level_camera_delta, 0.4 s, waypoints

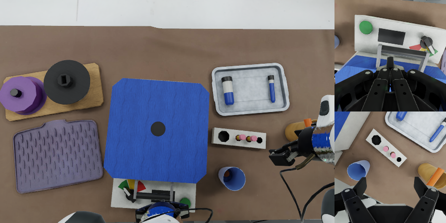R 328 579 4, 0 100 0, 83 0 56, 87. L 0 604 -156, 2 100 1, -100 2 -9, 0. Camera 851, 2 99 16, 100 -2 0

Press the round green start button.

R500500500500500500499 L564561470498461502500
